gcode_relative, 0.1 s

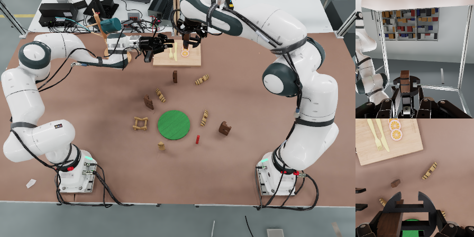R 530 -76 367, 0 0 -100, -24 -97 0, 84. L 566 29 314, -20 -96 21, 98 -20 0, 33. Camera -281 -27 1123, 44 2 -90, 2 -100 -1

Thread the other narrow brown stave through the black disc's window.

T1 G91 G1 X-0.1 Y-0.1 Z-0.5 A0.0 B0.0 C0.0 S43.8
T2 G91 G1 X-0.3 Y2.6 Z-12.3 A1.6 B-0.2 C0.7 S33.3
